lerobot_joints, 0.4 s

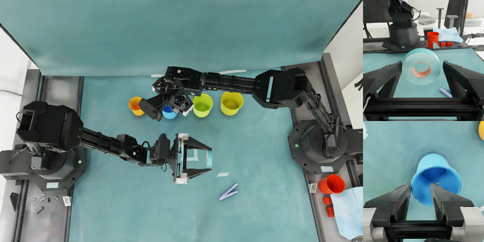R joints -18 40 -29 1 79 -64, 167 42 90, -1 2 -100, 70 71 0, 27. L joints -5 22 38 0 -61 0, -50 -54 157, -10 -99 1, -99 10 0, 58. Camera -240 20 976, 37 0 -93, -6 -100 -2
{"right_j1.pos": -18.4, "right_j2.pos": 39.9, "right_j3.pos": -29.5, "right_j4.pos": 1.1, "right_j5.pos": 78.6, "right_j6.pos": -64.0, "right_grip.pos": 40, "left_j1.pos": -5.1, "left_j2.pos": 21.7, "left_j3.pos": 38.4, "left_j4.pos": 0.5, "left_j5.pos": -60.6, "left_j6.pos": -0.2, "left_grip.pos": 87}

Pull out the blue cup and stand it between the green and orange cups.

{"right_j1.pos": -18.4, "right_j2.pos": 38.3, "right_j3.pos": -32.3, "right_j4.pos": 0.9, "right_j5.pos": 83.5, "right_j6.pos": -64.0, "right_grip.pos": 39, "left_j1.pos": -5.1, "left_j2.pos": 21.7, "left_j3.pos": 38.4, "left_j4.pos": 0.5, "left_j5.pos": -60.7, "left_j6.pos": -0.2, "left_grip.pos": 27}
